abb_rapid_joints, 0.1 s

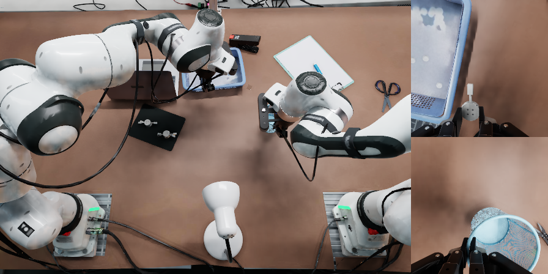R joints 37 -7 10 -152 -4 148 -40, 300 -221 132, 7 1 -100, 100 1 7, 7. L joints -38 31 -10 -94 9 121 19, 463 47 151, 0 6 -100, -95 -32 -2, 27. Camera -46 29 1028, 32 2 -95, -1 -100 -2
T_ROB_R: MoveAbsJ [36.8,-7.2,9.9,-152.5,-4.4,148.0,-40.3], vmax, fine, tool0;
T_ROB_R: g_MoveTo 7.3;
T_ROB_L: MoveAbsJ [-37.5,30.7,-10.0,-94.5,8.7,121.4,19.0], vmax, fine, tool0;
T_ROB_L: g_MoveTo 26.6;

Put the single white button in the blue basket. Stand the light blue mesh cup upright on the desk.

T_ROB_R: MoveAbsJ [38.7,0.3,13.2,-144.8,-6.1,146.3,-32.1], vmax, fine, tool0;
T_ROB_R: g_MoveTo 0.0;
T_ROB_L: MoveAbsJ [-37.3,28.8,-9.2,-95.0,6.1,118.7,12.6], vmax, fine, tool0;
T_ROB_L: g_MoveTo 0.4;
